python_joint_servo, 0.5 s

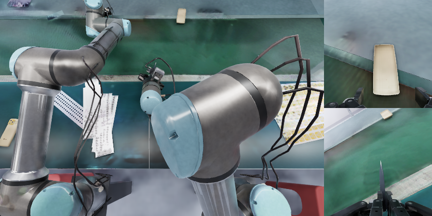R joints 120 -52 121 -206 -109 -131, 549 62 58, 77 6 -63, -27 -87 -41, 9. L joints 83 -20 42 -148 -71 156, 1011 404 38, 59 25 -77, 40 -92 0, 87. Camera 76 0 769, 39 1 -92, 1 -100 -1
right.servo_j([2.088, -0.911, 2.106, -3.599, -1.901, -2.290])
right.gripper.move(0.009)
left.servo_j([1.448, -0.356, 0.739, -2.581, -1.239, 2.721])
left.gripper.move(0.087)

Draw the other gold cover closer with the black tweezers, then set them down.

right.servo_j([2.304, -1.027, 2.410, -3.742, -2.182, -2.624])
right.gripper.move(0.000)
